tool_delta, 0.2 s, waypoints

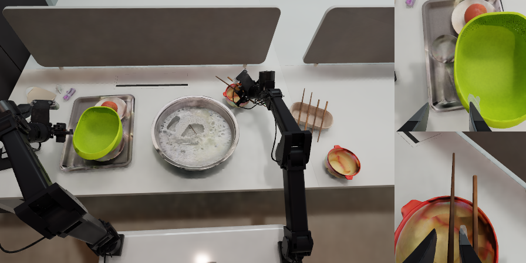R 206 825 752, -48 59 64, 68 -21 70, 26. L -459 688 431, 2 82 57, 100 0 -3, 43. Camera 915, 1 84 54, 100 -2 0

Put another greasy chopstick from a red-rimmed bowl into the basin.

R489500508500499501501 L500500500500500500501
